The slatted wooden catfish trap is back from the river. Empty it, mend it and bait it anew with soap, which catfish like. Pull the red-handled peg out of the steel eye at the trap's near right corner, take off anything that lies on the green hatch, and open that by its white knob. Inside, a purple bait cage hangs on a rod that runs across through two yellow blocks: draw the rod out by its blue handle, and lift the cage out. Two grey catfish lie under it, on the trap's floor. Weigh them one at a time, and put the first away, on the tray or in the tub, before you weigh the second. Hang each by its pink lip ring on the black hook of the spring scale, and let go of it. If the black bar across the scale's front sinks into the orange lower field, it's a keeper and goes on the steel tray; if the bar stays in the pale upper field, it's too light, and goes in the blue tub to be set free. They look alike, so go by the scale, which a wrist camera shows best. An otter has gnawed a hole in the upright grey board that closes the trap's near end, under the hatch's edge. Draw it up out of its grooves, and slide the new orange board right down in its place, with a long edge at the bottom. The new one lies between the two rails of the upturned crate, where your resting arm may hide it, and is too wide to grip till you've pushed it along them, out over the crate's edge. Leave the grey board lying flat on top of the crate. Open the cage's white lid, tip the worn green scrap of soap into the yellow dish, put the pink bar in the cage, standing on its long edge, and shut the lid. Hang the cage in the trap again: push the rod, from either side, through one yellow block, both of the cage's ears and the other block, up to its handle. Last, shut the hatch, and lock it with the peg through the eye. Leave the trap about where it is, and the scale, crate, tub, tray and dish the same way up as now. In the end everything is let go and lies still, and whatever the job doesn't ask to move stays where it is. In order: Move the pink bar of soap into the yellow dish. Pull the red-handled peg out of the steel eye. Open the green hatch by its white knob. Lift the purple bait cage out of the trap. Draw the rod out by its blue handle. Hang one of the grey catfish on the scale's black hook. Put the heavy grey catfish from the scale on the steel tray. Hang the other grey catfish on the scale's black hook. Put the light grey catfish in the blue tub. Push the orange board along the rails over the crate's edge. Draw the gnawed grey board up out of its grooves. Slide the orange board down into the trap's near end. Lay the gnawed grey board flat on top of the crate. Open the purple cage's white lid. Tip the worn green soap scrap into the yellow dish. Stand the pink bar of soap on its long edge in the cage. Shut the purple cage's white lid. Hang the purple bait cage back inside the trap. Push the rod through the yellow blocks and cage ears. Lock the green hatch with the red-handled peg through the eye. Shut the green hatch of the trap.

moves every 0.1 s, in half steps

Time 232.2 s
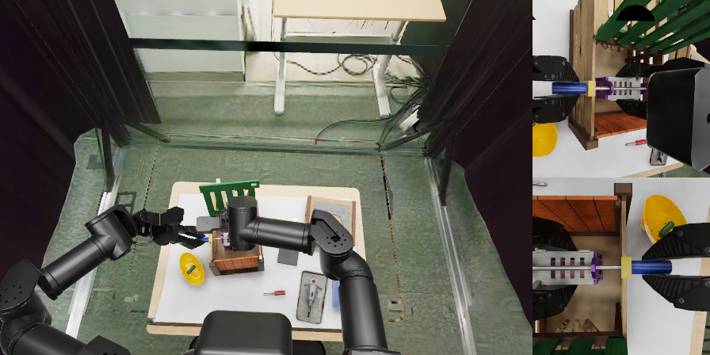C562 R472801344491600499490500599045e542705303 L444790341558581506510500401017e366703272

L506496500
L506496500
L506496500
L506496500
R500500500500500500518 L506496500501500498524
R500500500500500500518 L504498500501500498524
R500500500500500500515 L500500500500500500520
R500500500500500500507 L489508500499498504508
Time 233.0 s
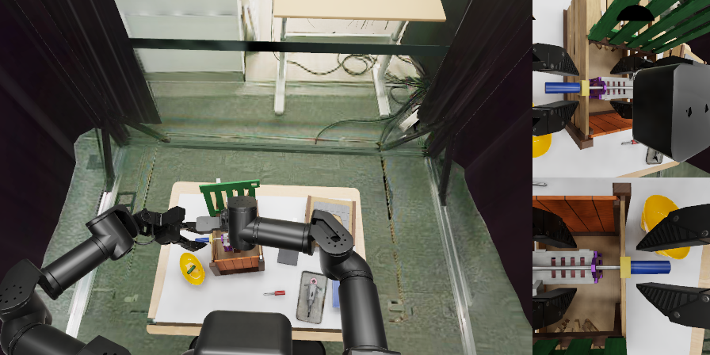C562 R472801344491600499490500599061e542705303 L446789341560580506509501400039e366703272

L489508500
L491508501
L491506501
L489506500
R503454499 L468472500499494502500
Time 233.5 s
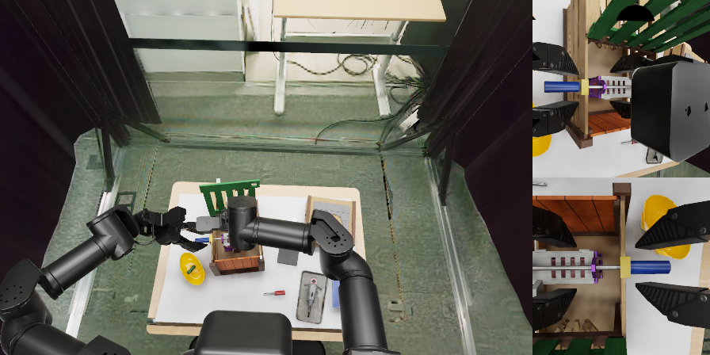C562 R473800343492600499490501600062e543704304 L446788341560580506510500400039e366703271

R503406497 L444438500497490503500
R504392491502500501491 L453426512495476507500
R511406478502500501491 L477434515495464507500
R517438455500500500483 L487440510495466507500
R521458446500500500487 L483446511495468509500
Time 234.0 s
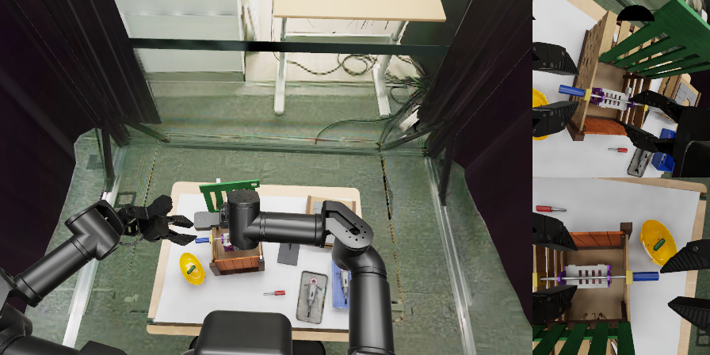C562 R475780339492600500491500600052e549695306 L439773343555582515531496405040e361695265

R514478452499500502491 L487460510496478505500
R519486452499500502490 L490458513496476505500
R528488440498500499492 L489452517493466508500
R519492456498500499495 L492462516498478506500
R520498459 L495464518498478506500
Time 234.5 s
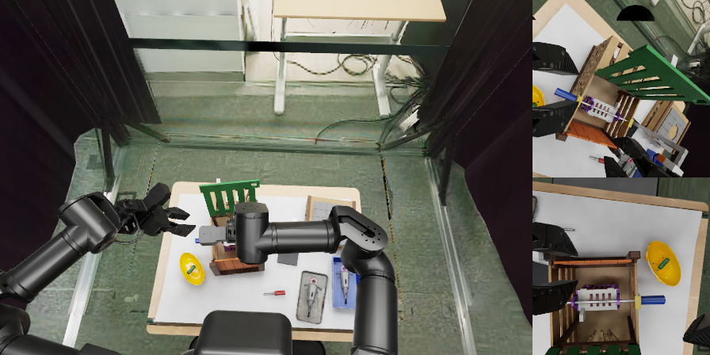C562 R482776326492600499492500600037e556697305 L439760346547585524554494416040e361691267

R534502451e534472500 L497460520493466508500
R545500451 L503442536495464507500
R546502453 L504444538493462506500
R544510448499500497500 L508448542493462508500
R543512450e530490494 L511450543493462508500
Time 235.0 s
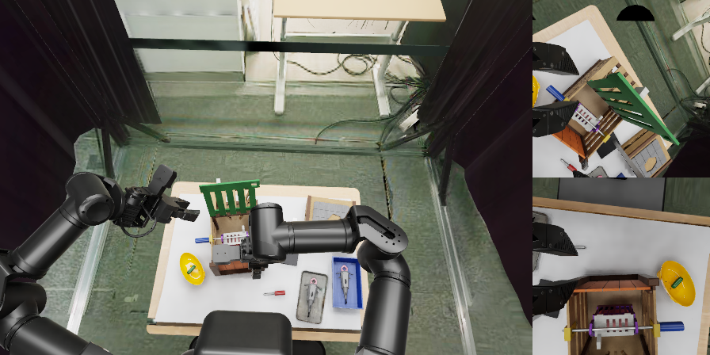C562 R492777313492600500492500600037e565694304 L443746353533589531579492439040e368689278

R543522456500500494500 L511452543493462506500
R540532462500500489500 L509458542493462508500
R535546460497500486500e494506500 L512462541493462508500
R534554468499500485500e486502503 L516464541493462508500
R530560477500500483500 L521476540493462508500
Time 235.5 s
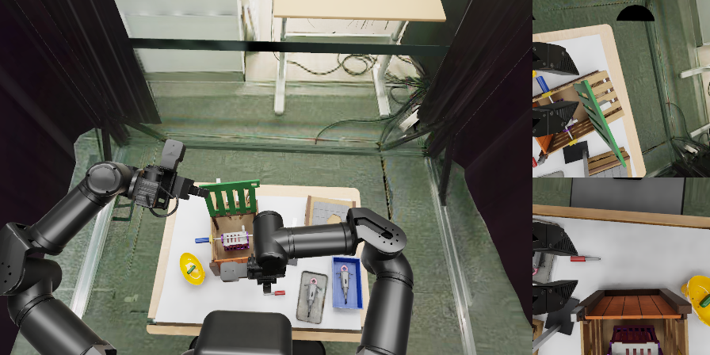C562 R501786305502600501493499600037e565695304 L450734364517592534595494471040e376684290

R529568479499500480500 L526484542493464508500
R517546483497500486500 L512496524494480504500
R515542482497500486500e466486510 L513502522496482505500
R515544489501500486500e459478512 L516506530493474506500
R524544494502498484500 L525506525494478504500
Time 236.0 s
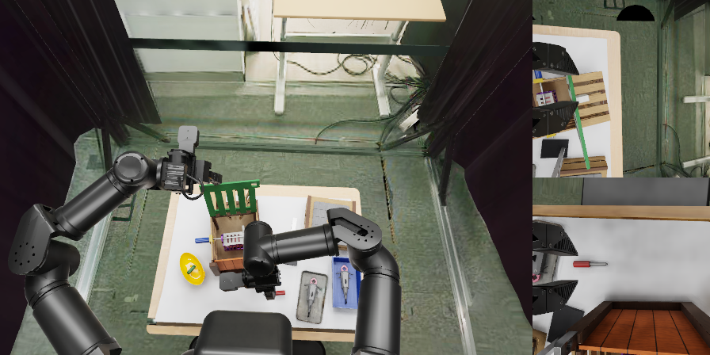C562 R505798302515599501493500600037e557696305 L457732371506595532600497493040e386681298

R515526495499500491500 L506506517499486504500e517474511
R509522493500500494500 L503506514499488504500e514470508
R509526493500500494500e472478506 L502506516498488506500
R510526487498500493500e467474507 L505508515497490503500
R516516502501500492500 L501508515497490503500
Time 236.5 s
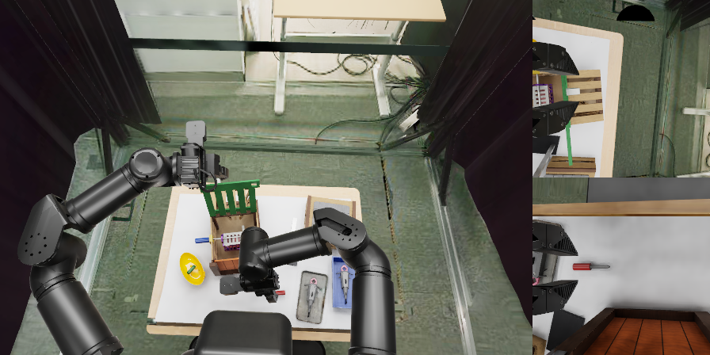C562 R507804301521598502493500600037e551694306 L460732374501595531600498503040e391677301

R511516498500500494500 L499506513497490503500e515478506
R507516494500500496500 L502506511499492504500e513474505
R505516491498500495500e480496501 L497504514500492504500
R507516494498500495500e478494500 L500506511499492502500
R507510498 L496506509497492501500
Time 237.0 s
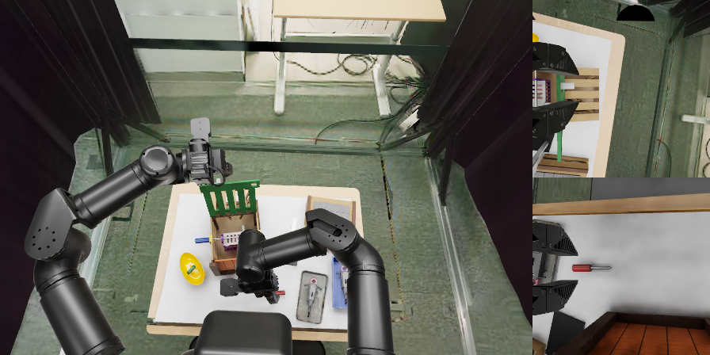C562 R508807301524597501493500600037e547694306 L463733376498595530600499509040e395674303

R505506498 L492506505
R503504499 L490506503e501488498
L490506503e499488497
R501502496 L490502503
R501502496 L493504502
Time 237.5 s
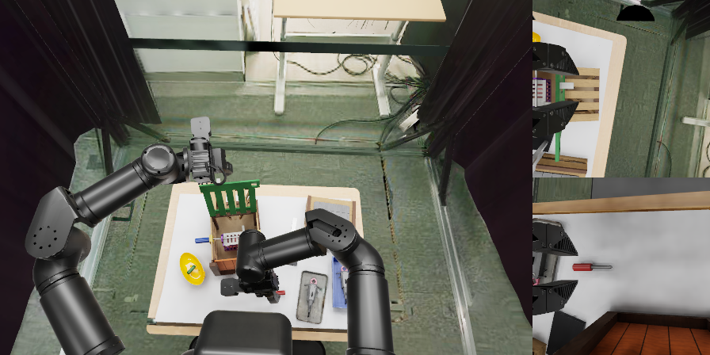C562 R508808301525597502493500600037e547694306 L463733376498596529599499511040e395673303

R501502496 L493504502
R501502496 L492504503
R501502496 L492504503
R501502496 L493502502
R501502496 L496502500
L496502500
L495504502
L495504502
L493502502
L493502502
L495502502
L495502502
L493502502
L493504502
L496504500
L496502500
L493502502
L493502502
L493502502
L495502502
R504516501 L494516504497500501500
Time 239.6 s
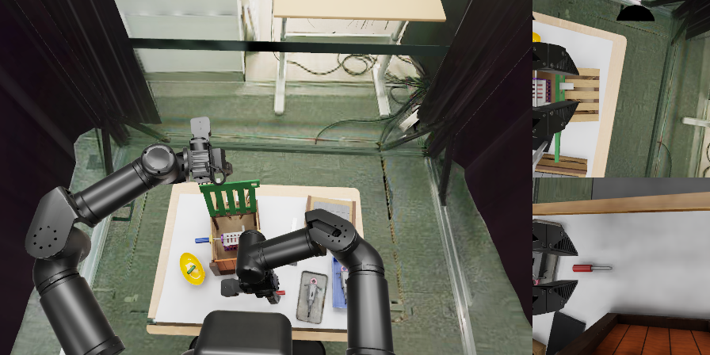C562 R509808301525597501493500600037e547695306 L463733377498596529599499511040e395673303

R506534500 L492530505495500502500
R511542498 L492540505491500501500
R511542498501502498500 L492540505491500501500
R511538500 L492536503494498500500
R509534499 L494534500
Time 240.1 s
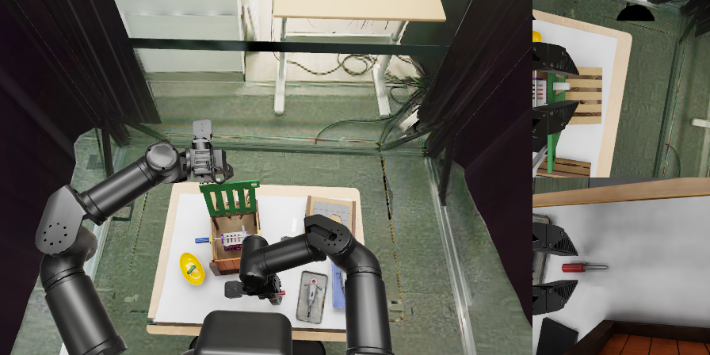C562 R511818301525597502494500600037e547700305 L462741377498597524599499510040e398675305

R509530499 L493532495
R506528500 L494530493497500501500
R504516500500500500494 L493518495497500501494
R503504499500500500494e508514497 L492510499499500502494
R501500503500500500487e508510497 L494504500499500502487
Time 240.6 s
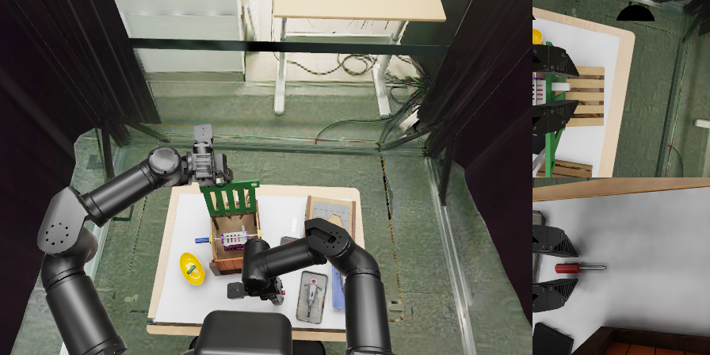C562 R512822301526597502494500600033e547703304 L462745376498597523599499511036e397677305

R498500499499500502487 L494504500499500502487
R497498501500500500487 L494504500499500502487
R497498501500500500487 L493504502499500502487
R497498501500500500488 L493506502499500502487
R499500502500500500490 L493504502500500500489
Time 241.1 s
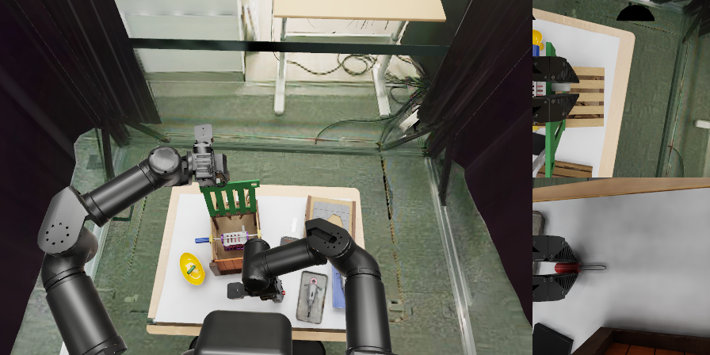C562 R512823301526597502494500600015e547704304 L462745376498597523599500511014e397677305

R499500502500500500491 L496504500500500500491
R497498501500500500495 L498504499500500500493
R497498501500500500495 L498504499500500500495
R499500502500500500495 L498504499500500500495
R499478502500500500504 L501498470500500500504
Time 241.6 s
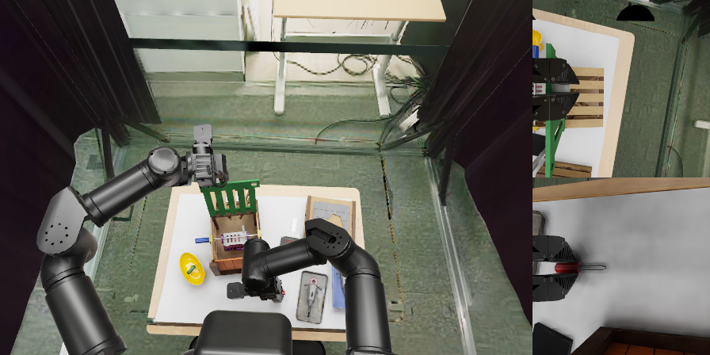C562 R512822300526597501494500600015e548703304 L462745376498597523599500511013e396677304

R500454500 L503494441
R498454506 L505494442
R499458508502500505500 L505500442504502501500
R504454506502500505500 L505502431508500501500
R505460508 L506504440506502502500e471488480
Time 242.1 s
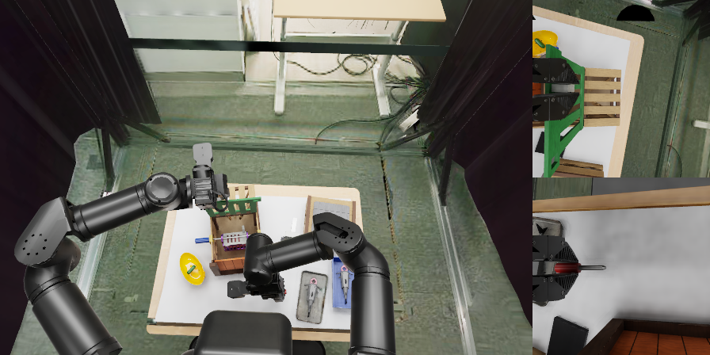C562 R513812300524597502494500600015e553698305 L463744361497596527599500511013e388677299

R507464509503500508500 L505510442506502502500e477490482
R513462510504500512500 L506516436508502501500
R513466510505500510500e545460500 L506516440
R512466509505498510500e544458498 L505524442504502501500
R519462507504498512500 L504530439508500501500
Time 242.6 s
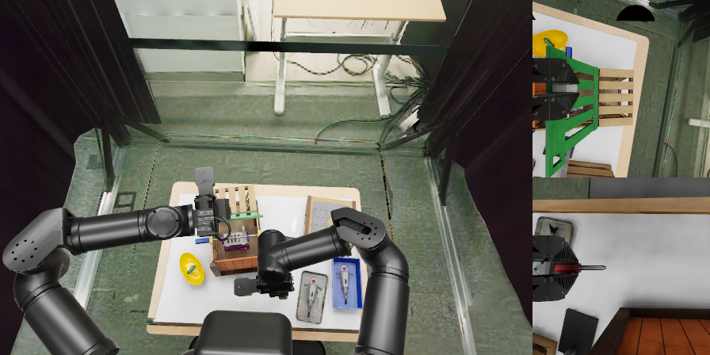C562 R516803301515599504493496600015e563690305 L465747347496594534599500511013e383678296

R518470509505500510500 L505530442e492496493
R513468510505500510500 L505538444502502501500e499494497
R512462509506498513500 L503542448507502503500
R511466511504500512500 L503542448504502501500
R512468507504500512500e548466480 L503550448502502501500
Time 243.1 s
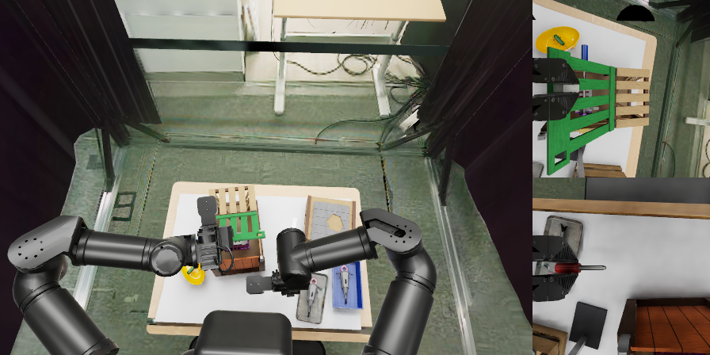C562 R519796303505600507494493600015e577684301 L466755335496592540599499511013e383680296

R515462510506498513500e555464474 L502556451506502502500e518512515
R518468509505498508500 L501556453503502503500e523502518
R514470508505500510500 L499556463504500501500
R515466506504500512500 L499564463506500502500
R516470508505500508500 L498560467
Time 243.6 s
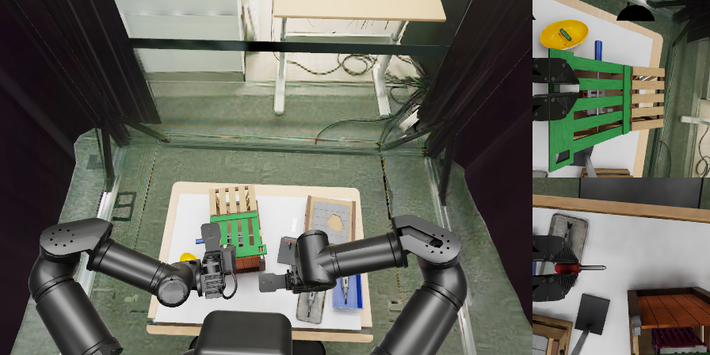C562 R523788304495599511494489599015e590678294 L468767326496589546599499511013e389685300

R512474509506500507500 L498562471503500503500e536520523
R510474508506500507500 L497568475507500503500e547526527
R506478513507500505500 L495566479
R499484513506498502500 L493558484503502503500
R493490512505498498500 L494534493501500503527
